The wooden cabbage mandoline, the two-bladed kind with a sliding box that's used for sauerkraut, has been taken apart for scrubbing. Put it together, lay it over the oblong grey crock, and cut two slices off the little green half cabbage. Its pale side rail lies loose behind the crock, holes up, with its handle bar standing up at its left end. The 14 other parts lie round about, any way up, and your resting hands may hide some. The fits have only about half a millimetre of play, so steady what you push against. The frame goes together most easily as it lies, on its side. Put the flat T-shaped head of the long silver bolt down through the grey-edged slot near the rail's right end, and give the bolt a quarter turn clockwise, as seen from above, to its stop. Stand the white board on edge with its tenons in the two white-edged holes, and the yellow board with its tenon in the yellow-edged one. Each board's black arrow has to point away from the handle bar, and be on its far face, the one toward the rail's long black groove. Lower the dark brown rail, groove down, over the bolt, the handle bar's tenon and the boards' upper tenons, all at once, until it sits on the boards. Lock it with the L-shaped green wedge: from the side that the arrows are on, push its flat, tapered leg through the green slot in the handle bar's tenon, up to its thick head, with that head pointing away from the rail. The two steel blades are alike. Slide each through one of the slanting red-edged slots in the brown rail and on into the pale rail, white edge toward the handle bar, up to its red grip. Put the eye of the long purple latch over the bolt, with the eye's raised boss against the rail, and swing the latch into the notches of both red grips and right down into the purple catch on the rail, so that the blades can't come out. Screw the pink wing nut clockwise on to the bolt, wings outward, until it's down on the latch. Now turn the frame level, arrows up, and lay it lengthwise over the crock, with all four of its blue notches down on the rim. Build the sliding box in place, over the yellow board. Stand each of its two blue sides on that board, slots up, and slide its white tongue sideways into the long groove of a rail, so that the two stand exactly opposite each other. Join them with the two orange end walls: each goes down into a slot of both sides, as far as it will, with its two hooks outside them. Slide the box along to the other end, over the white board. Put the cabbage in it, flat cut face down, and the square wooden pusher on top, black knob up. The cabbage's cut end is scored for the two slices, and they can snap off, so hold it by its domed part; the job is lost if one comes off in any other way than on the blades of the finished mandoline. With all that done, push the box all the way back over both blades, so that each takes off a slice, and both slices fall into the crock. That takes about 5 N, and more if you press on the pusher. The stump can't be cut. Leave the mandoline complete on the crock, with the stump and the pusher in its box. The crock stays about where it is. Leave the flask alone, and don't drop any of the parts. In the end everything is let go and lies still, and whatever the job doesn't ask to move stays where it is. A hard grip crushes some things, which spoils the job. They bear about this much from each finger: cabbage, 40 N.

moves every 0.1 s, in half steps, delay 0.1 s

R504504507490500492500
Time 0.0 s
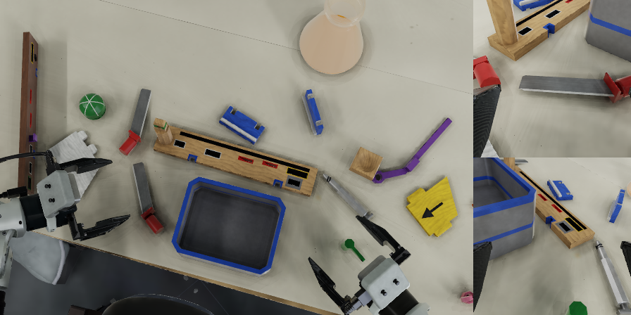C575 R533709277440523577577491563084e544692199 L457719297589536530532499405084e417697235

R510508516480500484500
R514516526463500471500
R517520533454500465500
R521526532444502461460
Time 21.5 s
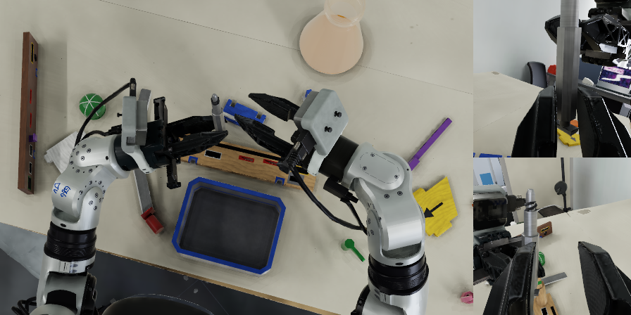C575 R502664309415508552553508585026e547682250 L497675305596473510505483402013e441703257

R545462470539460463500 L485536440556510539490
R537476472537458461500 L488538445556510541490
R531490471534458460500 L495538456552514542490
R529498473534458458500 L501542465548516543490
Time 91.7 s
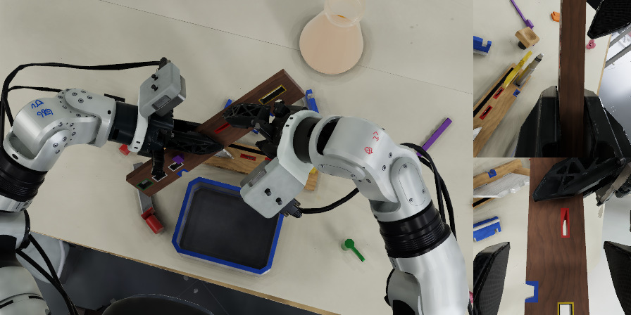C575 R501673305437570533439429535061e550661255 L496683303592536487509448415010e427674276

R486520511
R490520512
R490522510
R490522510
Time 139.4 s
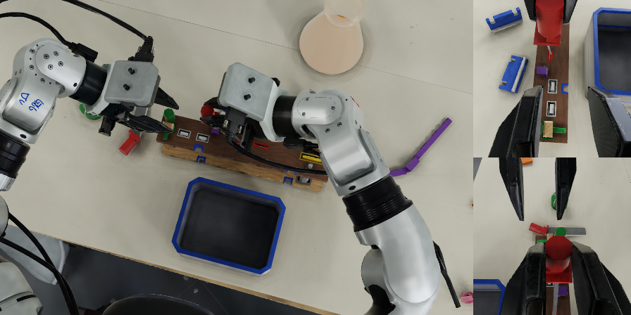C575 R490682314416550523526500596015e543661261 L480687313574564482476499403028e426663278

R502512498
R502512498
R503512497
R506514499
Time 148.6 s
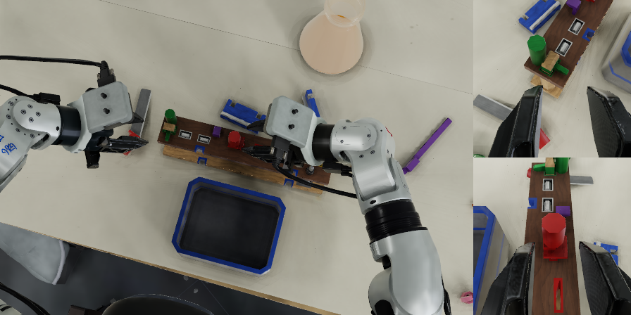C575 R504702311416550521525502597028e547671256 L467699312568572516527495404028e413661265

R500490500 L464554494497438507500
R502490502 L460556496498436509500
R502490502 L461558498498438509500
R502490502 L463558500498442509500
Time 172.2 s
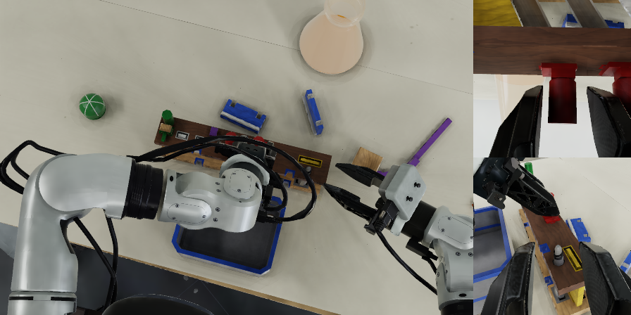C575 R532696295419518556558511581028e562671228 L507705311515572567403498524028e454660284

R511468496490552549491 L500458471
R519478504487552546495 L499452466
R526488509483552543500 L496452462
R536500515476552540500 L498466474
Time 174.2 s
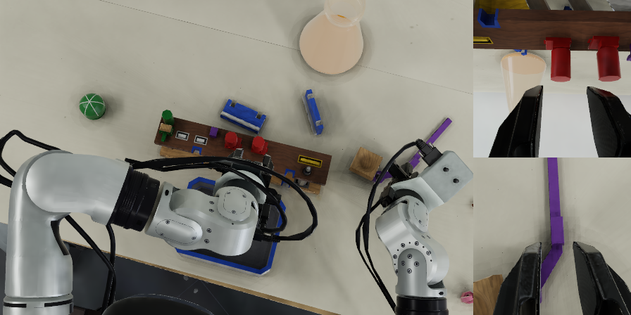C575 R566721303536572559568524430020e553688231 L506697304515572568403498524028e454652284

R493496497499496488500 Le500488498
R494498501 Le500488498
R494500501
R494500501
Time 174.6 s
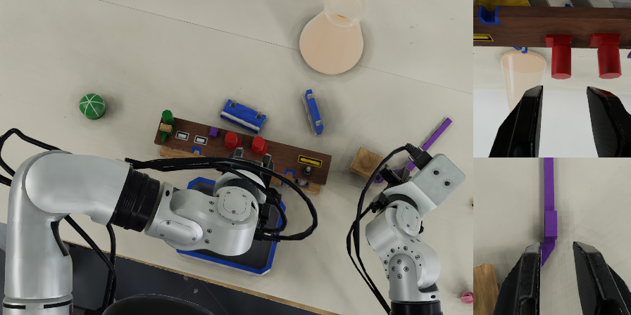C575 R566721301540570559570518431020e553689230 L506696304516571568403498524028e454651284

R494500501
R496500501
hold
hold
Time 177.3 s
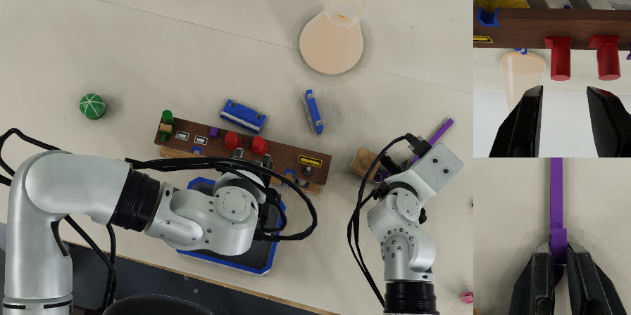C575 R568727307540570559571518431009e551689235 L506697304515572568403498524028e454650284

R498490500 L498498502490492494500
R498478500 L497498503479484490500
R503470493499498494492 L495496503464472483500
R514462487501500484492 L493496504454462477500
R525438472500490463492 L491494504447456475500
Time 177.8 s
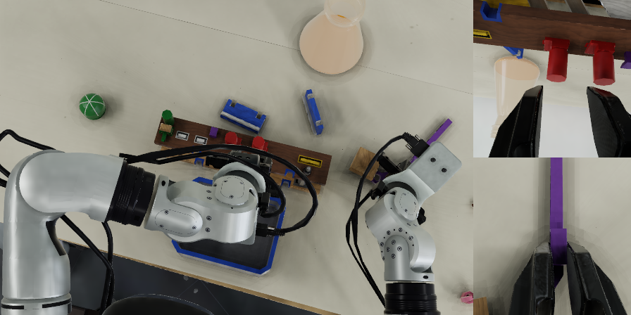C575 R568725306541570558572515432009e552688234 L505696304513579560401506513028e452651284

R525422462499478447492 L492494502447456473500
R510408469498458443492 L493492504447456473500
R488408482495446450492 L492492502447456471500
R472414494490436461492 L495490503447456471500
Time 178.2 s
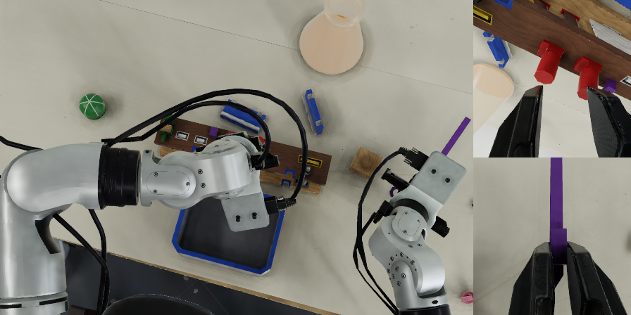C575 R571713300549558565583491444009e557683227 L503696305513592536404521483028e449653284

R465422497485434470492 L495490503448456468500
R462430502481432480492 L497488503448456468500
R457432507478432484492 L495488503450456466500
R455438510475434489492 L497486503450458466500
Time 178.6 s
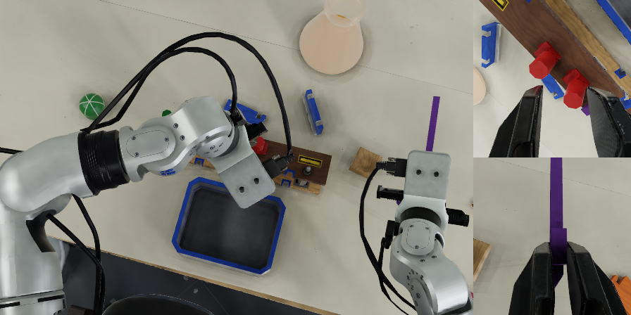C575 R565700300529557577595472485009e562669224 L502695306523597512417526450028e446656284

R457446507471436490492 L497486503451458463500
R458458505464438495492 L498484502451458462500
R462462504462440496492 L498484502453458461500
R464474502456444497492 L501482504453458461500
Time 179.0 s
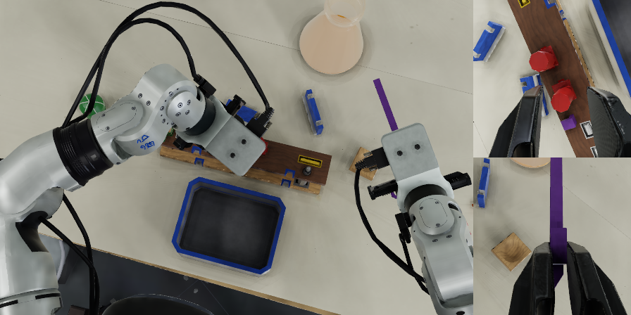C575 R553688304497568573590470532009e563658230 L500694306542591492439521423028e442660284

R457478507457444499492 L501482504455460461500
R449488511455444501492 L499482504457462462500
R448490513456444503492 L499484504459464464500
R432504519459444509492 L501486504469470470500
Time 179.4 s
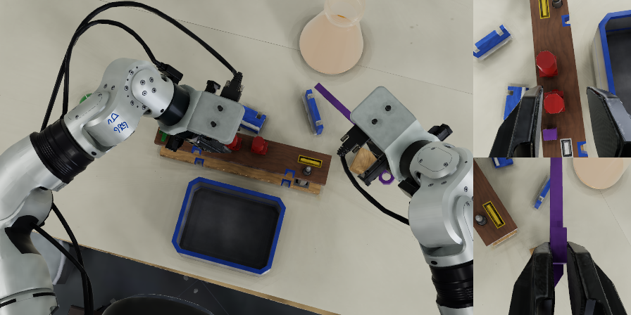C575 R541683306471583548569483570009e558652243 L499693307563576483464508407028e437665282

R419510524464446514492 L501490504476478474500
R411542523486460528492 L502490502488488484500
R413562523506476538492 L503490497496496491500
R432560515519492539492 L502490498
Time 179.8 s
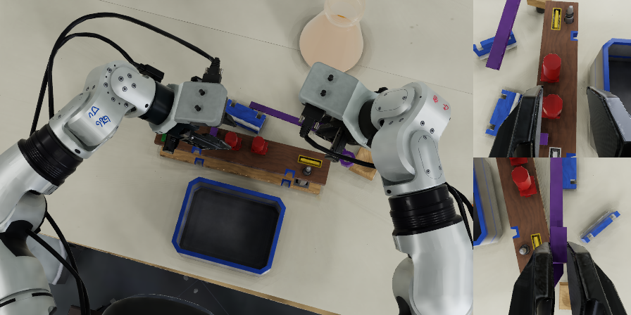C575 R525689310452586520544503590009e549654256 L499693309573566483478499402028e434668281

R442538515528498535492 L502494498
R466516512525504523492 L502494498
R480500511520504518492 L502494498
R490486510513504512492 L502496498
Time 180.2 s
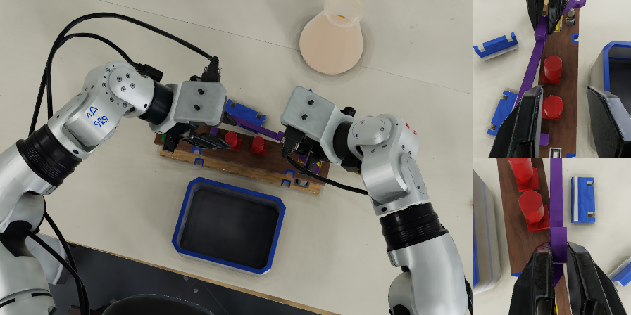C575 R516701310439574527542502591009e551664254 L499692309574565483478499402028e434668281

R498484509508502509492
R502482508505502505492
R504484507505502503492
R504486507505504503492
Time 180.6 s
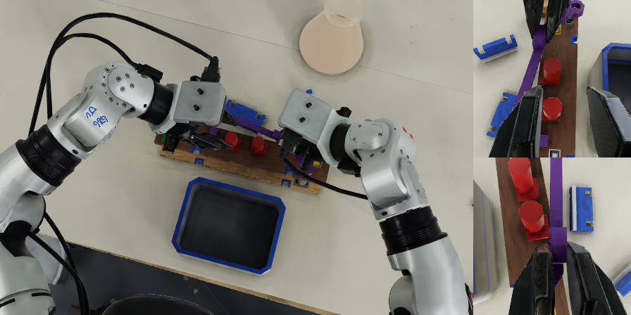C575 R515701311437572529542500591009e551665253 L499692308574565483478499402028e434668281

R504486507505504503492
R501488504
R502494502
hold
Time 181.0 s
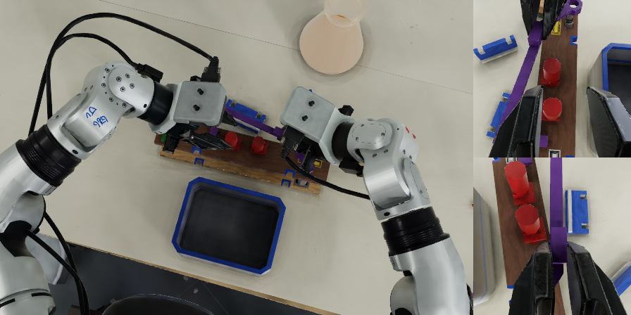C575 R515699311436571531543499590009e551665253 L499692308574565483478499402028e434668281

hold
hold
R502506500498498498492
R502510500
R502514500497496495492
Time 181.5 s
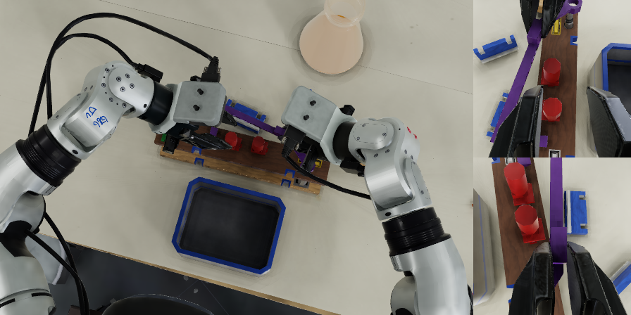C575 R516699311436570531544500590009e552665253 L499692308574565483478499402028e434668281

R498514498499494494492
R498516500499496494492
R497512503
R496512501
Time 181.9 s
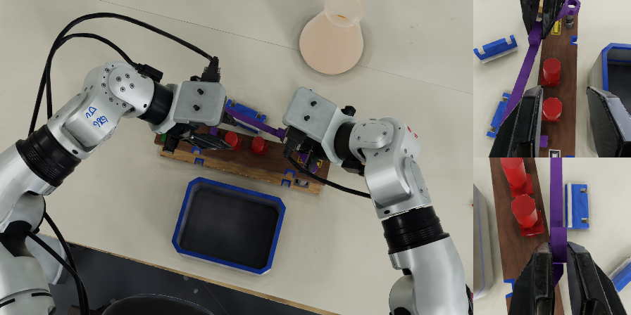C575 R517701311437572530543500590009e551665253 L499692308574565483478499402028e434668281

R496512501
R496514499
R496516499
R498514500
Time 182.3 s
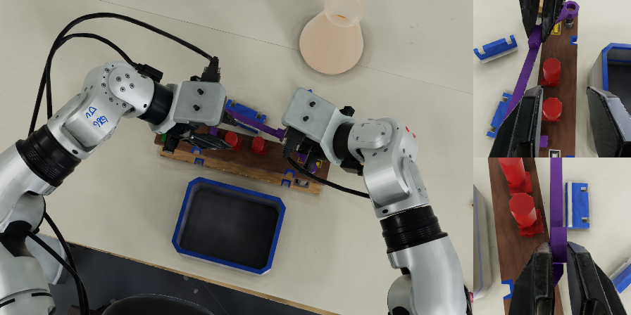C575 R516702311437572530543500590009e551666254 L499692308574565483478499402028e434668281

R498512502
R497510503
R492508502
R489508498
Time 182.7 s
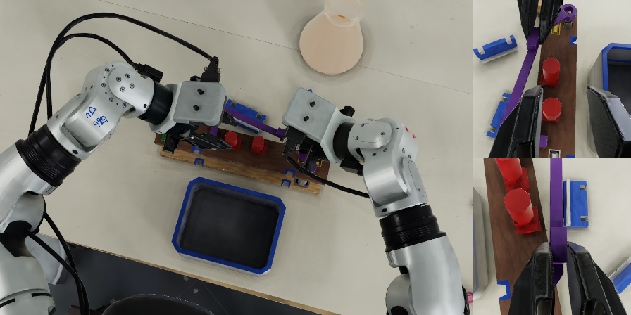C575 R517703312437572530543500590009e551667254 L499692308574565483478499402028e434668281

R489506494500498500492
R492506491
R498506490
R505504495
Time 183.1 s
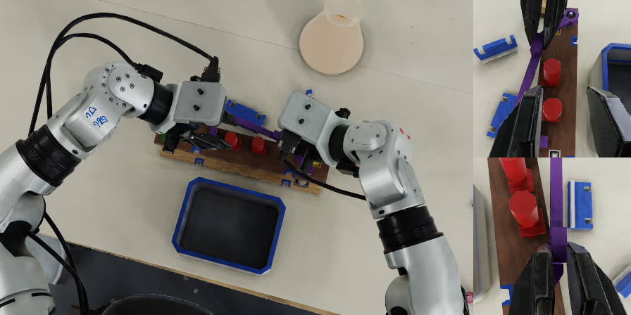C575 R515704311437572530542500591009e551667254 L499692308574565483478499402028e434668281

R507504496
R507504503
R505506505
R499506506
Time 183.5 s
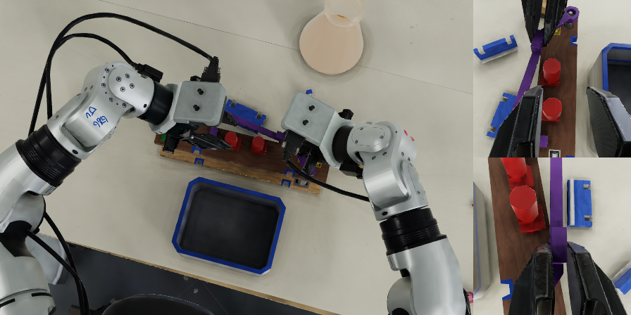C575 R517704311437571530543500591009e551667253 L499692308574565483478499402028e434668281

R491506506
R490506502
R489504498
R492502493
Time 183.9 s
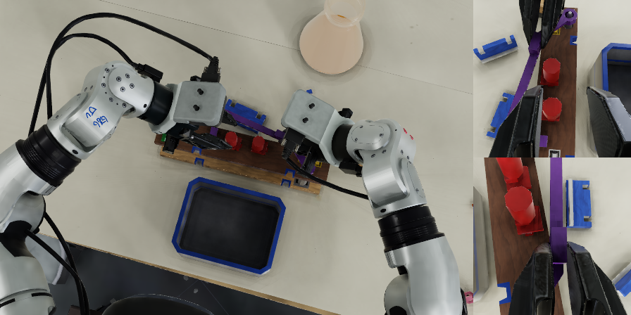C575 R516704312437571530543501590009e550667254 L499692308574565483478499402028e434668281

R496504491
R503504493
R505504497
R505504503
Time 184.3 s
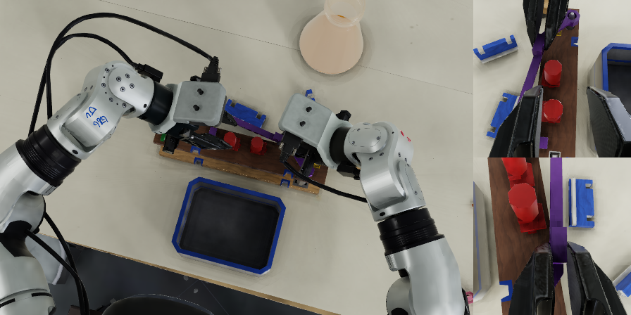C575 R516705311437572530542500591009e551667253 L499692308574565483478499402028e434668281

R506504507
R502506508
R495506505
R490504500
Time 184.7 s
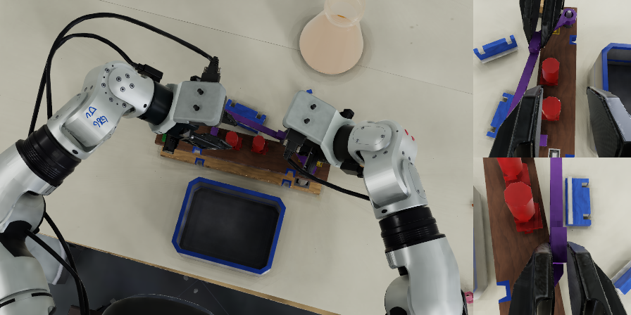C575 R517705312437571530543501590009e551668254 L499692308574565483478499402028e434668281

R487502497
R490502494
R496502491
R503504493
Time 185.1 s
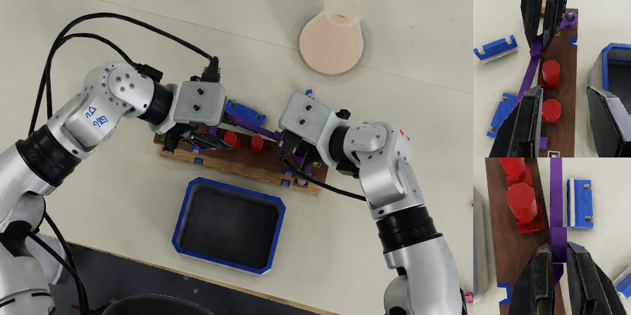C575 R516705311437572530543500590009e550668254 L499692308574565483478499402028e434668281

R505504497
R505504503
R505506505
R501508506
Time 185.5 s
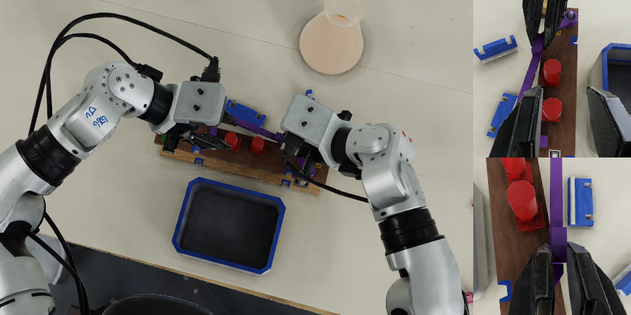C575 R516705311437571530542500591009e551668253 L499692308574565483478499402028e434668281

R495508503
R494508499
R493508495
R493510495
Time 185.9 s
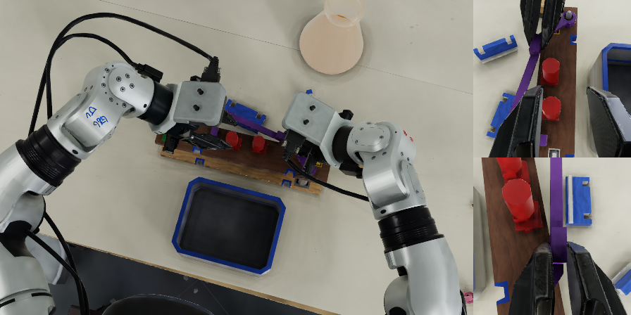C575 R516706312437571530543500590009e550668254 L499692308574565483478499402028e434668281

R498512498
R500510500
R498508498
R495508497
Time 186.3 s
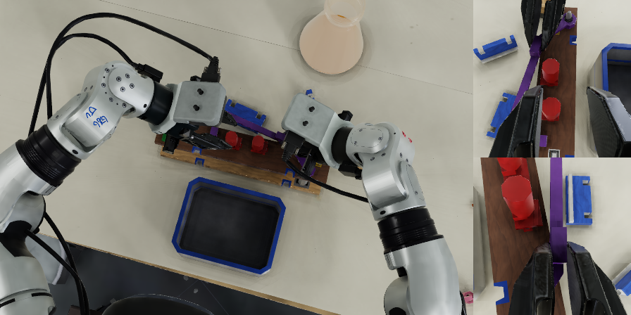C575 R517706312437571530543500590009e550668253 L499692308574565483478499402028e434668281

R495508497
R495508497
R498506498
hold
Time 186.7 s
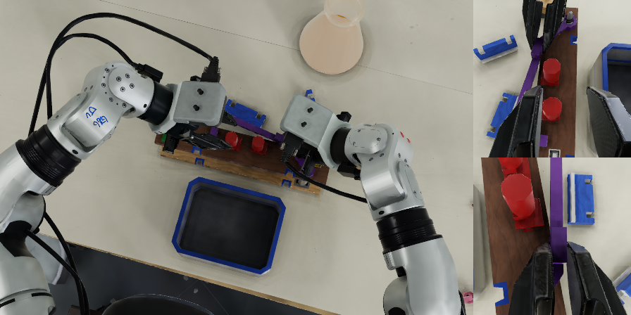C575 R516707311437572530543500590009e550669253 L499692308574565483478499402028e434668281

hold
hold
R498500498500496500492
R495500497500494500492
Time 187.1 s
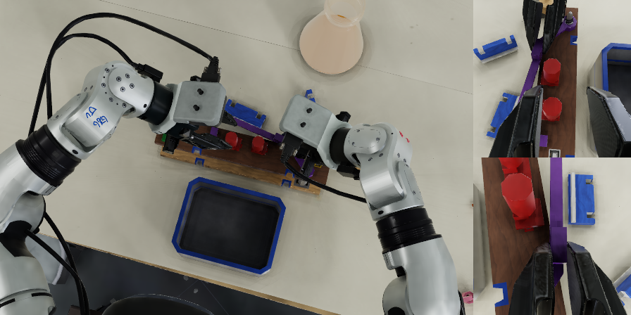C575 R516707311437572529542500591009e550669254 L499692308574565483478499402028e434668281

R495500495500492500492
R495500495500490500492
R495500495500490500492
R495500497500490500492
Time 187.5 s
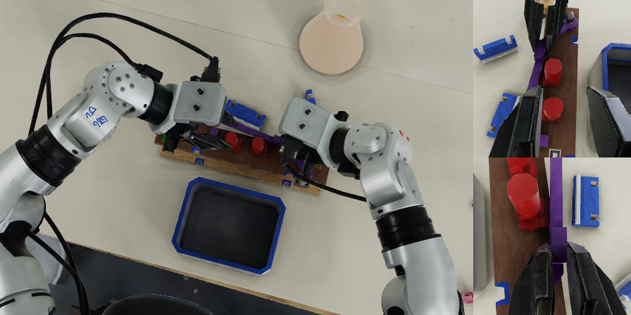C575 R516707311435572527538500593009e550669254 L499692308574565483478499402028e434668281

R495500497500490500492
R495500497500490500492
R495500495500490500492
R495500495500490500492
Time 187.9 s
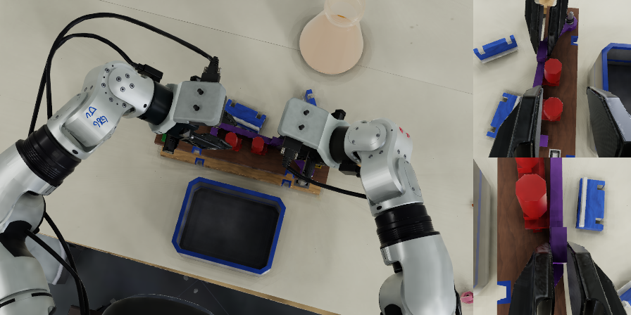C575 R515707310434571523533500595009e549669255 L499692308574565483478499402028e434668281

R495500495500488500492
R495500497500490500492
R495500497500490500492
R495500497498490500492
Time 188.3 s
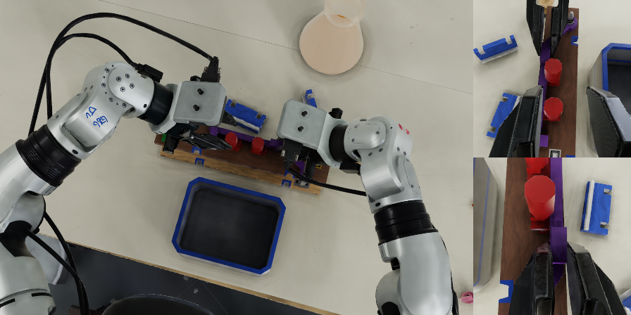C575 R514707310433571519527499596009e548669255 L499692308574565483478499402028e434668281

R495500497498492500492
hold
R497500497
hold
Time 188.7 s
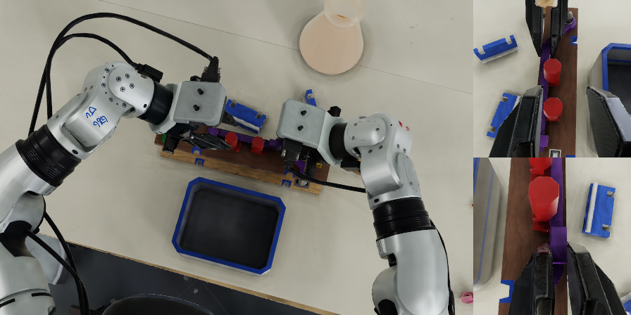C575 R514707310432571517524500597009e547669256 L499692308574565483478499402028e434668281

R497500497
hold
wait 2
R498500500500500500516
R498498500500500500516
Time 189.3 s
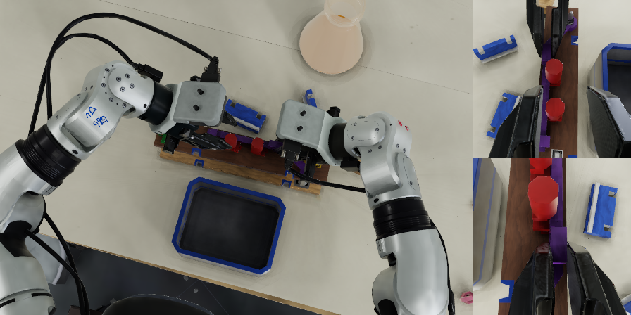C575 R514707309432571516523500597010e547669256 L499692308574565483478499402028e434668281

R506490501502500500512
R518480500
R530468498
R538458498
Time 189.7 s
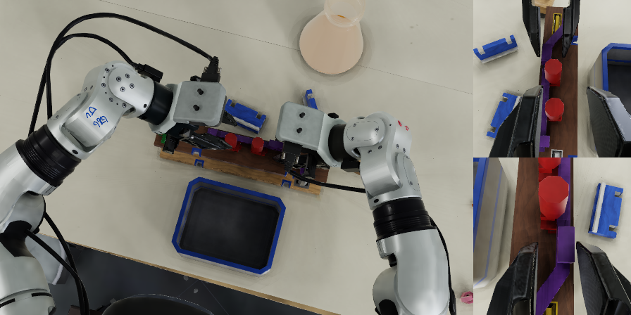C575 R515707308432572514522501598024e548668256 L499692308574565483478499402028e434668281

R521454514514506507500
R504452530525508513500
R479452545535524527500
R467454554535540539500
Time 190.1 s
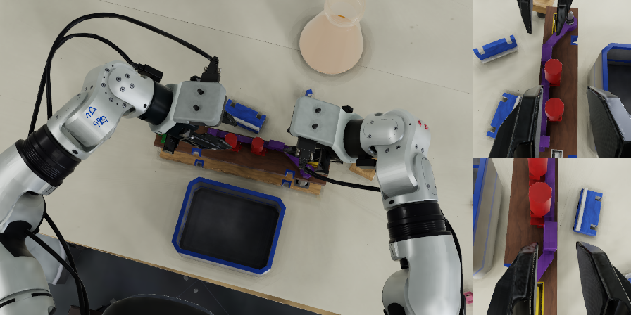C575 R517700311430568522525493597024e550667254 L499692308574565483478499402028e434668281

R472452551528554545500
R484446549524560546500
R504448538519564541500
R521450530514566538500
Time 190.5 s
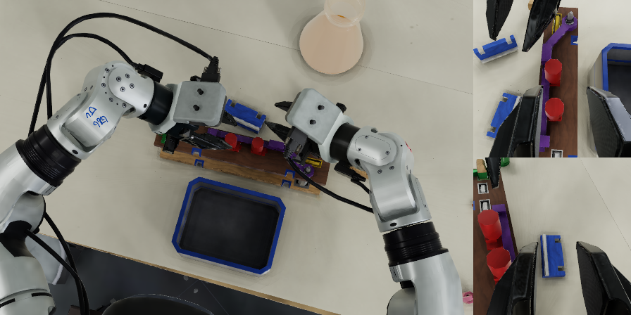C575 R512695318428544554555489583024e553672249 L499692308574565483478499402028e434668281

R543456519509570533500
R555462511504572530500
R571472499501572524500
R580478491499572523500
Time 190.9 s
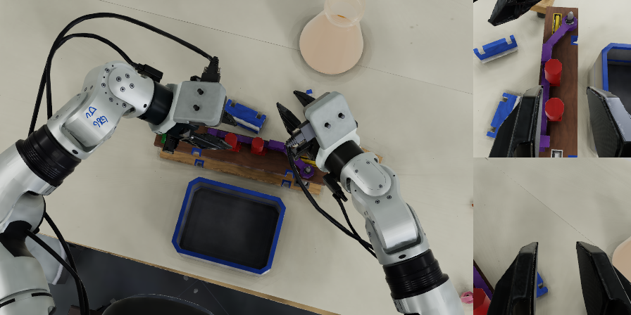C575 R518691322450530581585500552024e555677242 L499692308574565483478499402028e434668281

R591486476496574519500
R595492467495574515500
R600500452492574510500
R604504443490574508500
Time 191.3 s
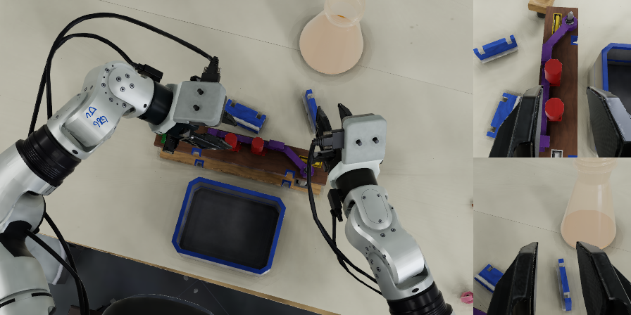C575 R533691317487530594599511510024e557681233 L499692308574565483478499402028e434668281

R605510426487574507500
R604514414487574505500
R599516401486574501500
R598520393485574497500
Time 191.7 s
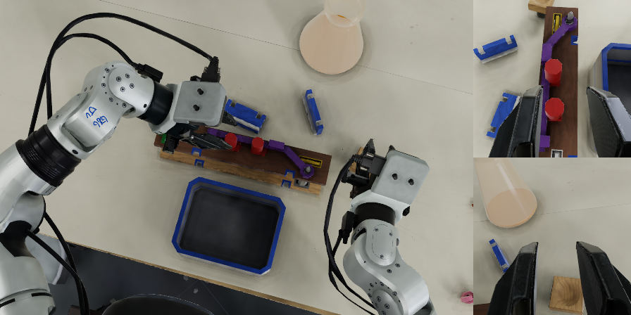C575 R551695304528540588592514465024e557683224 L499692308574565483478499402028e434668281

R590524384485572495500
R584526377483570496500
R573528372485568495500
R566532369485566495500
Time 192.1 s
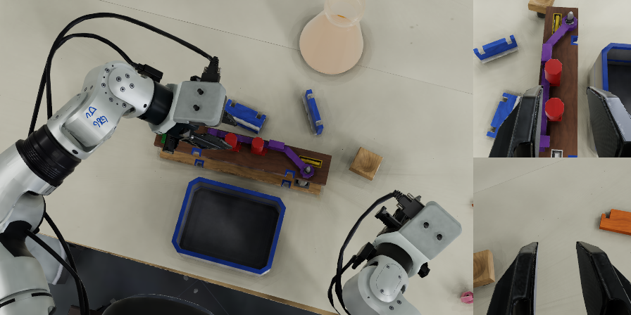C575 R566701283561548563569507428024e556685213 L499692308574565483478499402028e434668281

R560540370486564493500
R554548372488562490500
R544558402494548491500
R536564431498534492500
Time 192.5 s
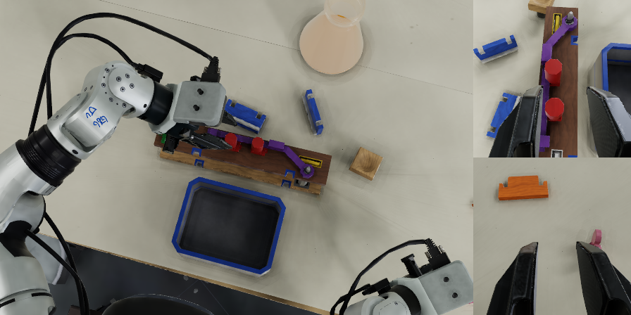C575 R575710262579552531537500407024e550688203 L499692308574565483478499402028e434668281

R523552462501518496500
R515536476501508496500e468520484
R507518486e477514491
R505508487495502495500
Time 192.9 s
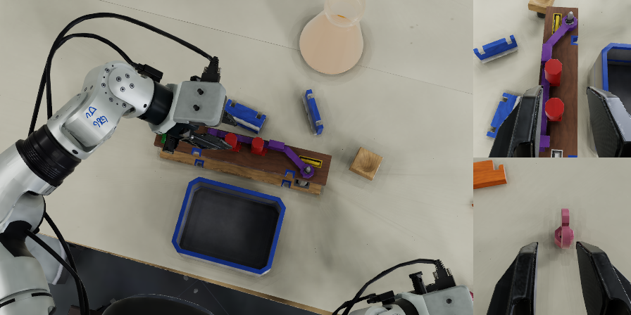C575 R578719256583551523526502403024e545692199 L499692308574565483478499402028e434668281

R506498489494500493500
R504500489495500497500
R502500489
R501502487
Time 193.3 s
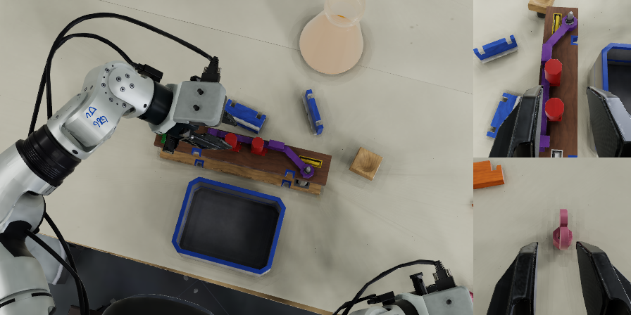C575 R579719256583550523526502403024e543693199 L499692308574565483478499402028e434668281

R500500492
hold
hold
hold
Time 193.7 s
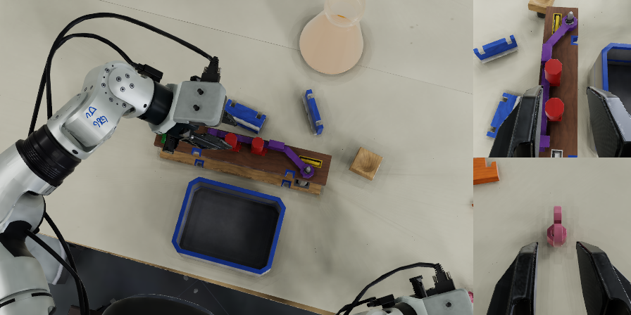C575 R579719255583550522526500403024e543693198 L499692308574565483478499402028e434668281

hold
R513506503498502498500
R522514506498506500500
R528518506
R526518505
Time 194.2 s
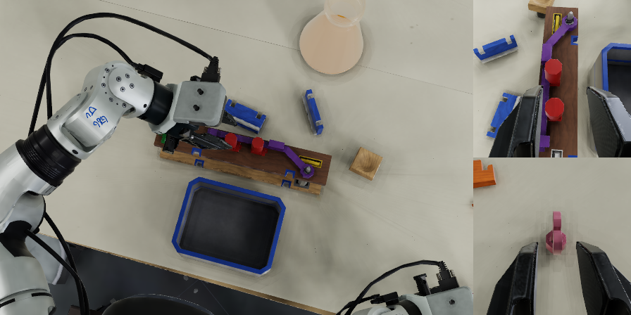C575 R581720255584550521524499403024e544693199 L499692308574565483478499402028e434668281

R521516504
R513510503
R511508504
R511508506
